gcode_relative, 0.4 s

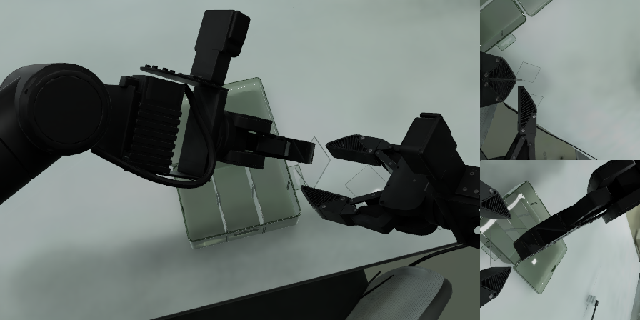R 393 -149 145, 57 58 -58, 71 -70 0, 62. L 413 -130 160, 1 -70 -71, -57 -59 57, 1. Camera 149 19 845, 37 -9 -93, -24 -97 0

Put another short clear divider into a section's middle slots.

T1 G91 G1 X-16.1 Y-30.2 Z1.8 A-4.8 B5.9 C-2.0 S66.3
T2 G91 G1 X1.2 Y6.6 Z-7.3 A3.5 B-6.4 C-9.7 S0.0
